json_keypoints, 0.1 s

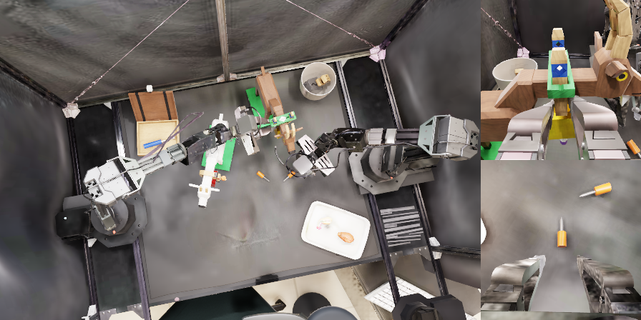R 41 -193 67, -21 39 -90, 88 47 1, 37. L 178 -105 194, 10 -94 -34, -100 -10 -2, 13. Camera -89 61 1346, 15 -4 -99, -19 -98 1
{"right": {"points": [65.7, -240.1, 174.5, 15.7, -206.5, 66.8, 66.2, -179.3, 67.2]}, "left": {"points": [166.5, 7.6, 235.1, 161.6, -106.2, 193.9, 194.8, -103.0, 194.6]}}

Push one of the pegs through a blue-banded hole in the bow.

{"right": {"points": [65.5, -231.6, 168.9, 15.5, -199.7, 60.6, 65.9, -171.4, 61.1]}, "left": {"points": [166.6, 7.6, 235.1, 168.2, -105.6, 194.1, 188.1, -103.7, 194.6]}}
